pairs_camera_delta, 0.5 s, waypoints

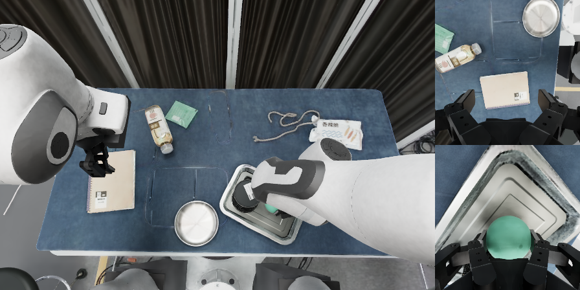R 179 179 809, -20 51 83, 21 85 -48, 53. L -233 11 581, 2 37 93, -2 93 -37, 85. Camera 857, -1 -37 -93

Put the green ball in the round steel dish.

R: position x=+8 y=-22 z=-36 rotation rx=+1.0 ry=+1.0 rz=-0.3 grip=-41
